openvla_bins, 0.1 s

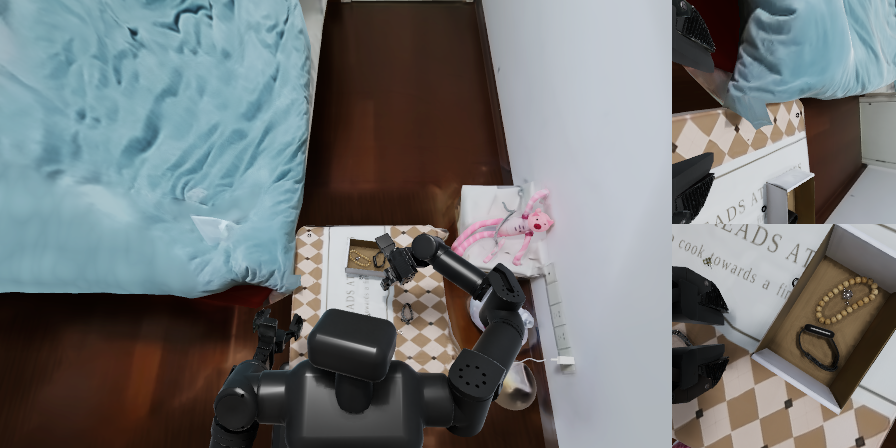R 205 217 1386, 0 39 92, 90 -40 16, 21. L -178 292 1294, 14 -49 86, 98 16 -8, 82. Camera 1445, -1 -41 -91

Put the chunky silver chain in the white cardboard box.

136 137 129 128 131 134 68 128 128 128 128 128 128 255
